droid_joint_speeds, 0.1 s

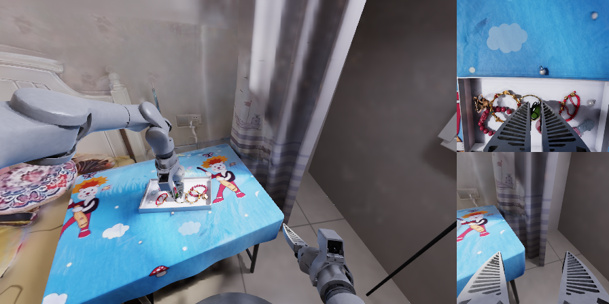R joints -107 3 -8 -145 -3 -26 -11, 390 -227 105, 88 -12 -47, -13 -99 0, 119. L joints -40 28 124 -48 30 -55 -31, 593 249 40, 8 0 -100, -7 100 -1, 19. Base. Camera 48 27 670, 81 0 -59, 0 -100 0

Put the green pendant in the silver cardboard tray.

[0.00, 0.00, 0.00, 0.00, 0.00, 0.00, 0.00, 0.01, 0.05, -0.02, 0.00, 0.04, 0.02, 0.01, 0.03, 0.94, 0.000, 0.000, 0.00]
